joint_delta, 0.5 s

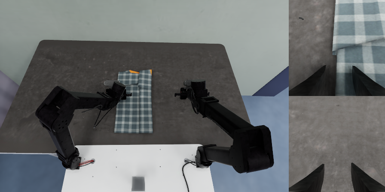R joints 10 73 36 -6 7 7, 349 -270 87, 70 0 -71, -1 -100 -1, 36. L joints -33 104 49 6 -24 -24, 387 124 16, 69 1 -72, -1 -100 -1, 35. Camera -98 -17 832, 49 -2 -87, -1 -100 1

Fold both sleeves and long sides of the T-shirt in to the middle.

R500500500500500500501 L504501499509510504465
